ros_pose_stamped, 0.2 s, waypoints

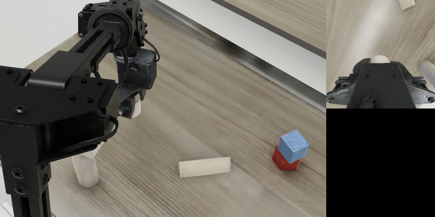R 289 197 70, -1 -1 -100, -89 -46 1, 29. Camera -9 -154 595, 47 45 -76, 69 -72 0
pose: {position: {x: 0.2887, y: 0.1970, z: 0.0698}, orientation: {x: 0.854, y: -0.520, z: 0.000, w: 0.006}}
gripper: {position: 0.0294}

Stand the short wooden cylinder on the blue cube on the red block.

pose: {position: {x: 0.3060, y: 0.1670, z: 0.0918}, orientation: {x: 0.865, y: -0.501, z: 0.003, w: -0.001}}
gripper: {position: 0.0234}
